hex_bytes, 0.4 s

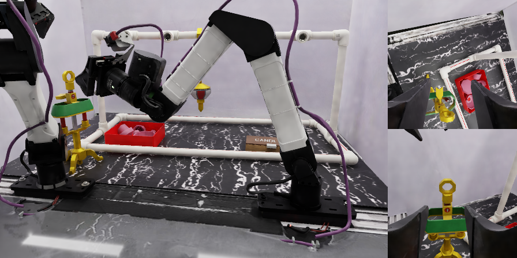R -276 104 764, -77 -35 54, 58 0 82, 54. L -448 8 830, -53 60 59, 45 -39 80, 60. Camera 383, 0 31 95, 100 0 0

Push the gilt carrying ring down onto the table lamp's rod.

done
